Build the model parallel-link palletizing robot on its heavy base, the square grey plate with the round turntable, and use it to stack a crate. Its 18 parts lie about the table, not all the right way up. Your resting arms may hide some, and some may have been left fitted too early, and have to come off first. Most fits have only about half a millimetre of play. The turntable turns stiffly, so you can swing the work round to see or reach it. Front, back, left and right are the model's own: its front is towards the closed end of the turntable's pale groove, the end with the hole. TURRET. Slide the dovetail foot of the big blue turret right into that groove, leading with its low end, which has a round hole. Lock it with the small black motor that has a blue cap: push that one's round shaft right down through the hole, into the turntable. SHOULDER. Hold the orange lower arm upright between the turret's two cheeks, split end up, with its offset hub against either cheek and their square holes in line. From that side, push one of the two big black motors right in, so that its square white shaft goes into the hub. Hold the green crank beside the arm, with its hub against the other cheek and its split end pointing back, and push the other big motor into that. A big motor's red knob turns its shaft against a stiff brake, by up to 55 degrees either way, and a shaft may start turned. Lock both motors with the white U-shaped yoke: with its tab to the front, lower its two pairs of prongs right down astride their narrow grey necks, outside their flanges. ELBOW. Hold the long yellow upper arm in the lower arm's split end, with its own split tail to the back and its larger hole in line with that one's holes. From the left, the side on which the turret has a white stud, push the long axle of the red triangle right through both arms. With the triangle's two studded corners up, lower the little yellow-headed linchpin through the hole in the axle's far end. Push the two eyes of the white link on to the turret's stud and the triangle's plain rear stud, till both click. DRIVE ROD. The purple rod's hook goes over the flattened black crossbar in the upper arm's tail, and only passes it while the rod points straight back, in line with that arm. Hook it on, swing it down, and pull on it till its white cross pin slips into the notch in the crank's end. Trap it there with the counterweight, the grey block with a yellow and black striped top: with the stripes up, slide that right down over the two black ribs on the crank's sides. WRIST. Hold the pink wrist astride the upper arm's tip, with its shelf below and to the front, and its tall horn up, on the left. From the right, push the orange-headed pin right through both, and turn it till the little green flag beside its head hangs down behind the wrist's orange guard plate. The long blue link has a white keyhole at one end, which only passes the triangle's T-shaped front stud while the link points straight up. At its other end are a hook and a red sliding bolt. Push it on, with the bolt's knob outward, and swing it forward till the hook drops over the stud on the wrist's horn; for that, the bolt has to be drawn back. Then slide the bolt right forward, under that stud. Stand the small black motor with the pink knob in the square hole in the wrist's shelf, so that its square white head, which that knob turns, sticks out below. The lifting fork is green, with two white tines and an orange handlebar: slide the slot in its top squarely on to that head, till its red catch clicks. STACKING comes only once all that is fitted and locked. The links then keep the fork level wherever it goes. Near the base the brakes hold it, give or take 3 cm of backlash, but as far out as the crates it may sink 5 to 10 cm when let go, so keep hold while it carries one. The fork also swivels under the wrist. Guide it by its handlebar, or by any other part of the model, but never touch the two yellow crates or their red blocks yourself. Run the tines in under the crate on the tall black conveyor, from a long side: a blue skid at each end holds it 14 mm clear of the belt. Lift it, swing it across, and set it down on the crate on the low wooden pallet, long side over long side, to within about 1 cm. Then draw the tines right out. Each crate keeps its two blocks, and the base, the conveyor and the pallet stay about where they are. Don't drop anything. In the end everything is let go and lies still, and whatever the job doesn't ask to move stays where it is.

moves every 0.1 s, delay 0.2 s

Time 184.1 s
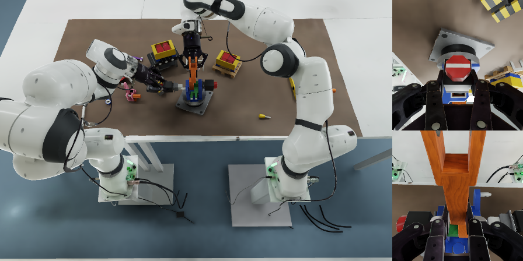C565 R493699405505550414400502496023e573652387 L462714404570571502497500600039e407608298

R499498499
R499498499
R499498499
R499498499
R499498499
R499498499
R499498499
R499498499
R499498499
hold
hold
R499498499499501500490
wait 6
R499498499
R499497498498501500490
R499497499
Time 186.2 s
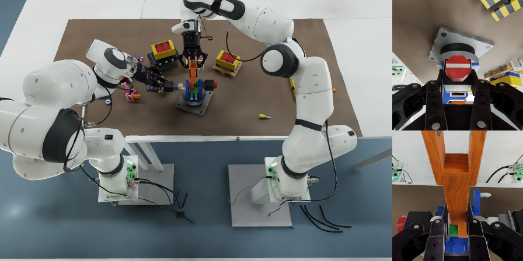C565 R493698405505550414400502496023e573652387 L463713404571570503497499600039e407608298

R499497499
R499497499
R499497499
R500497499
R500498499
R500498499
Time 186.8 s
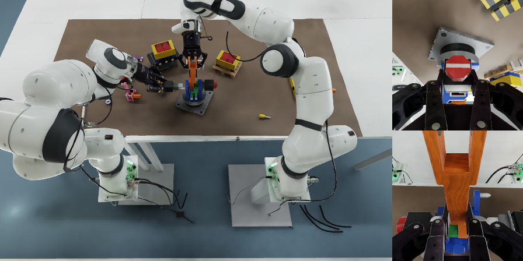C565 R492698405505550413400503496023e573653387 L463713404571570503497499600039e407608298

R500498499
R500498499
R500498499
R500498499
hold
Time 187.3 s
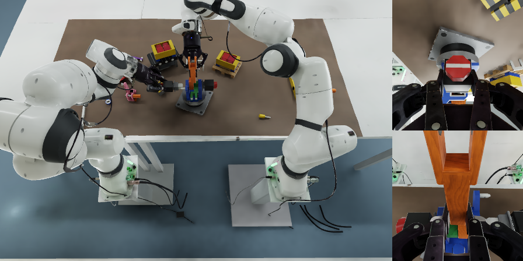C565 R492698405504548413400502497023e573653387 L463713404571570503497499600039e407608298

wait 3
R501502501
R501502501
R501503501 L501500502
R501503501 L502500503501500502490
R501503501 L505500503
R501503501 L508500504
R501503501 L509500504
R501503501 L510500504
